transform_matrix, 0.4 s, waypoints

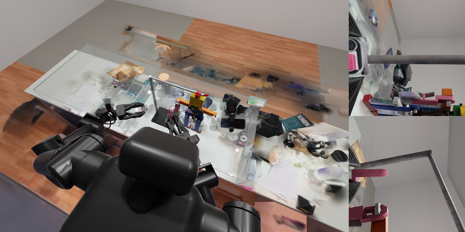R 363 109 233, 67 74 7, 74 -65 -19, 20. L 409 326 113, 62 -77 -10, -78 -63 -1, 53. Camera 22 -66 894, 46 21 -86, 41 -91 0
right matrix: 0.098 0.739 0.667 0.363 -0.175 -0.647 0.742 0.109 0.980 -0.190 0.066 0.233; gripper: 0.020
left matrix: 0.053 -0.779 0.625 0.409 -0.083 -0.627 -0.775 0.326 0.995 -0.011 -0.097 0.113; gripper: 0.053

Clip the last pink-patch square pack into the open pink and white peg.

right matrix: 0.099 0.735 0.671 0.361 -0.190 -0.648 0.738 0.116 0.977 -0.200 0.076 0.237; gripper: 0.000
left matrix: -0.095 -0.696 0.711 0.353 0.185 -0.714 -0.675 0.225 0.978 0.067 0.196 0.120; gripper: 0.042
